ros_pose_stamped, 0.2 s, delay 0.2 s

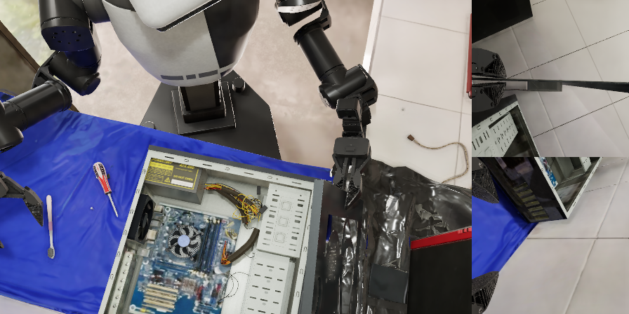R 379 -456 236, 76 29 -58, 35 -94 0, 92. L 437 279 279, 90 -42 13, -34 -85 -41, 5. Camera 579 4 1202, -31 5 -95, 18 98 0
right_pose: {position: {x: 0.3794, y: -0.4564, z: 0.2356}, orientation: {x: -0.875, y: -0.160, z: -0.450, w: 0.081}}
right_gripper: {position: 0.0924}
left_pose: {position: {x: 0.4370, y: 0.2788, z: 0.2795}, orientation: {x: 0.600, y: -0.276, z: 0.750, w: 0.003}}
left_gripper: {position: 0.0047}

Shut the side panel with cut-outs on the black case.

left_pose: {position: {x: 0.4307, y: 0.2696, z: 0.2800}, orientation: {x: 0.595, y: -0.290, z: 0.749, w: -0.006}}
left_gripper: {position: 0.0000}
